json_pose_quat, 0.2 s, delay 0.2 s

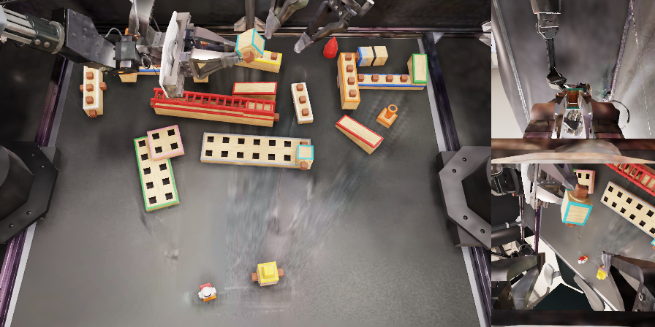R 134 -51 304, -32 62 -72, 22 -69 -69, 64. L 161 22 239, -7 -99 13, 100 -7 -1, 12. Camera -254 2 729, 41 0 -91, 1 -100 0
{"right": {"position": [0.134, -0.051, 0.304], "rotation": [0.359, -0.912, -0.165, 0.109], "gripper": 0.064}, "left": {"position": [0.161, 0.022, 0.239], "rotation": [0.509, 0.481, 0.452, -0.553], "gripper": 0.012}}

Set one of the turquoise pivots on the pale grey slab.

{"right": {"position": [0.189, -0.027, 0.313], "rotation": [0.412, -0.900, -0.064, 0.130]}, "left": {"position": [0.185, 0.034, 0.261], "rotation": [0.547, 0.441, 0.449, -0.551], "gripper": 0.000}}
